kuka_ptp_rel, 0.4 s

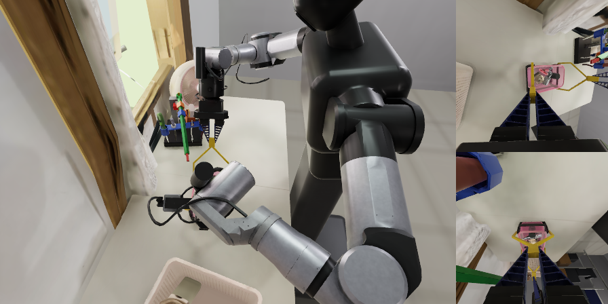R joints -53 -46 37 -104 -80 84 52, 351 -55 175, -3 37 -93, -100 -7 1, 22. L joints -5 76 -5 -125 84 63 47, 329 236 181, 30 -42 -86, 9 -88 46, 12. Camera 215 637 828, 8 -70 -71, -99 -12 1

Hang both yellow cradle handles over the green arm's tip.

R: PTP_REL {A1 -4.37, A2 4.72, A3 1.95, A4 0.32, A5 1.71, A6 1.16, A7 5.59}
R: GRIP(0.0)
L: PTP_REL {A1 -29.51, A2 -7.97, A3 -20.20, A4 -6.25, A5 -14.64, A6 23.78, A7 -23.64}
L: GRIP(0.0)
